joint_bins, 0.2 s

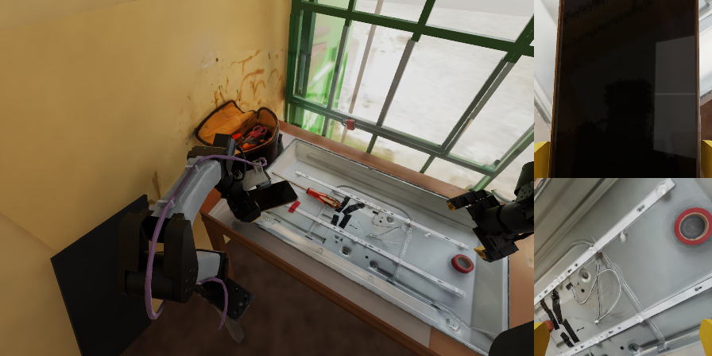R joints -1 98 94 -63 -7 39, 397 -236 202, 39 12 -91, -56 -76 -34, 92. L joints 25 63 49 -61 22 54, 217 283 128, 37 -24 -90, -53 -85 1, 89. Camera -119 4 722, 56 36 -75, 54 -84 0

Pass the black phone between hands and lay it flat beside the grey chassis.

130 131 135 121 125 139 255 104 129 128 134 123 113 134
